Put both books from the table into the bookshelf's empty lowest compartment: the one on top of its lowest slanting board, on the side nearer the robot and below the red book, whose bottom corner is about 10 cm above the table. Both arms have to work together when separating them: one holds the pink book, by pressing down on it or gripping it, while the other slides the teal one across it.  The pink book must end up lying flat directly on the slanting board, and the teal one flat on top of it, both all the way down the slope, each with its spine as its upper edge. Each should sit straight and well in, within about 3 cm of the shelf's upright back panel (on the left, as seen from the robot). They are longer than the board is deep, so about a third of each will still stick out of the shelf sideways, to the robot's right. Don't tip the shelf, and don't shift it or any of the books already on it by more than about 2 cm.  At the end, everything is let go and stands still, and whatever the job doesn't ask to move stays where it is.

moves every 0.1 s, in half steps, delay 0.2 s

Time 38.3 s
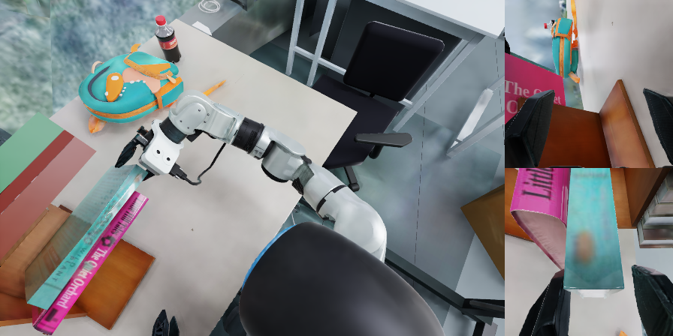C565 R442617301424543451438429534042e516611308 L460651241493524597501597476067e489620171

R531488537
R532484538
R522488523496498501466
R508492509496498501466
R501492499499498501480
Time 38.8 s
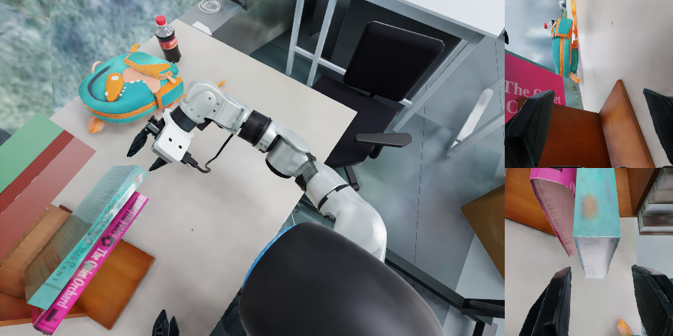C565 R447616307425545452437430533035e518610309 L460651241493524597501597476067e489620171

R500494497
R500494497
R500494497
R501494499
R495498488
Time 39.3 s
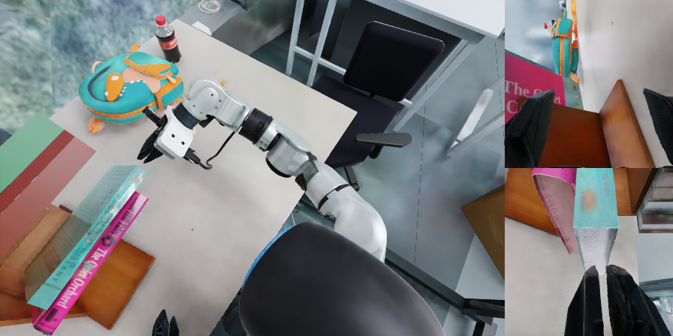C565 R448616308425544451437430533007e518610309 L460651241493524597501597476067e489620171

R489498480
R484502474
R483508472
R483512475
R484512474
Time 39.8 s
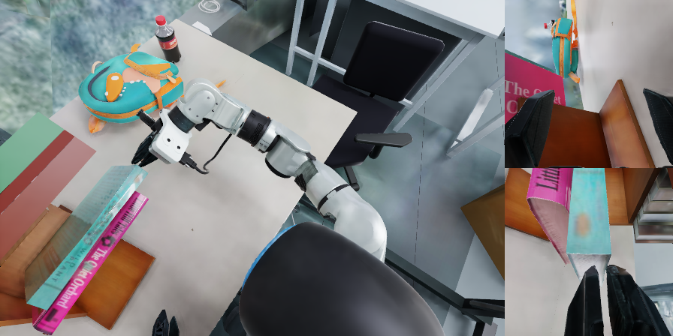C565 R446614304425543450438429532007e518610309 L460651241493524597501597476067e489620171

R506506503
R526500531
R551490543499502499526
R565482541497500500526
R574478533497500500540
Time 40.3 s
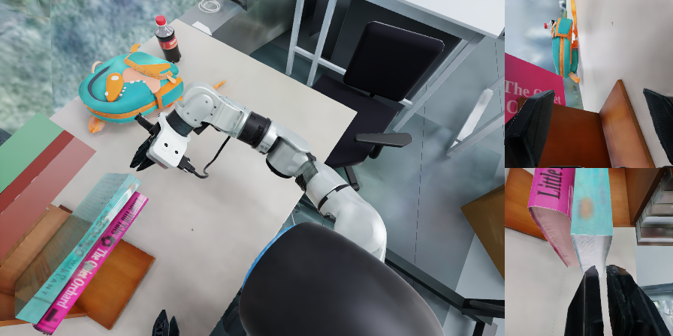C565 R447614304425544451437429532013e520610310 L460651241493524597501597476067e489620171

R574474527499498501529e563490524
R548484516499498501515e543490514
R520498501
R500506492
R501506499
